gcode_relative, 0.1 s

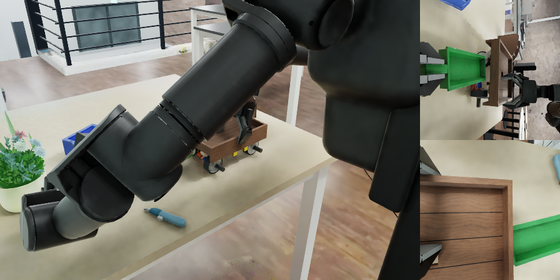R 345 33 80, -2 33 -94, 100 5 0, 84. L 360 331 65, 22 -94 -26, -97 -23 0, 14. Camera -322 627 551, 69 -54 -47, -62 -79 0

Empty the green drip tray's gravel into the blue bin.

T1 G91 G1 X0.0 Y0.0 Z0.0 A0.0 B0.0 C0.0 S69.9
T2 G91 G1 X0.1 Y0.6 Z0.3 A0.0 B0.0 C0.0 S0.0
